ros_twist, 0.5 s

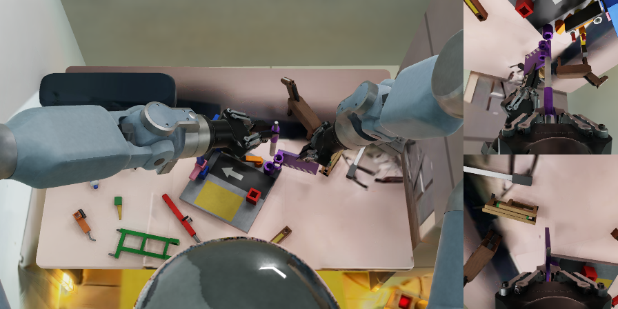R 520 -197 86, 18 39 -91, -91 42 0, 7. L 526 -132 208, 26 -78 -58, 95 32 0, 15. Camera 5 8 1215, 43 -5 -90, -11 -99 0

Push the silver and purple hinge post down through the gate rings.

right_twist: {linear: {x: 0.007, y: 0.021, z: -0.005}, angular: {x: 0.00, y: 0.00, z: 0.00}}
right_gripper: {position: 0.000}
left_twist: {linear: {x: 0.000, y: 0.000, z: 0.000}, angular: {x: 0.00, y: 0.00, z: 0.00}}
left_gripper: {position: 0.000}
